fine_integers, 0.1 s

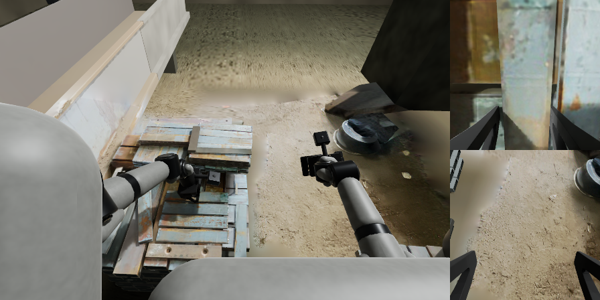R 597 -275 106, 74 -12 -66, 3 -98 21, 89. L 513 165 15, -1 -20 -98, -100 4 0, 46. Base. Camera 64 61 717, 69 0 -72, 0 -100 0
59669,-27544,10566,27026,1604,11979,8917,51275,16501,1541,20668,-21584,2158,4614,0,0,0

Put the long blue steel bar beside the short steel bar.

59667,-27542,10548,27022,1609,11981,8916,51271,16617,1530,20686,-21569,2132,4556,0,0,-6
